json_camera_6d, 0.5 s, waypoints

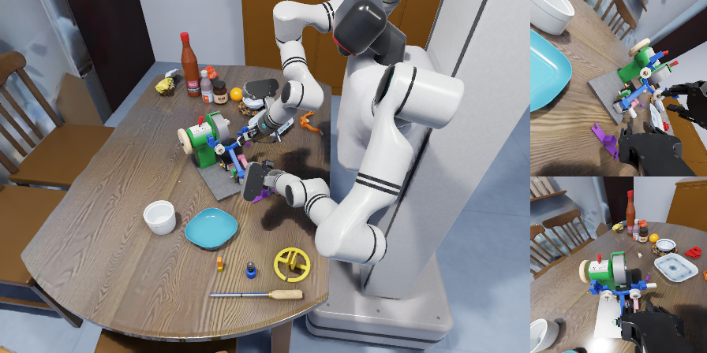R -49 -112 1033, -40 22 89, 85 -28 45, 38. L -13 -13 1039, -31 -16 94, 23 -97 -8, 33. Camera 807, -1 -70 -71
{"right": {"position": [-0.049, -0.112, 1.033], "rotation": [-0.344, -0.936, 0.076, 0.851, -0.276, 0.447], "gripper": 0.038}, "left": {"position": [-0.013, -0.013, 1.039], "rotation": [-0.922, -0.193, -0.334, 0.234, -0.969, -0.085], "gripper": 0.033}}

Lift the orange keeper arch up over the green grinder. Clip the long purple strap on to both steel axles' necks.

{"right": {"position": [-0.002, -0.116, 1.044], "rotation": [-0.601, -0.690, 0.402, 0.776, -0.384, 0.500], "gripper": 0.016}, "left": {"position": [-0.008, 0.001, 1.034], "rotation": [-0.846, -0.532, 0.025, 0.509, -0.794, 0.333], "gripper": 0.032}}
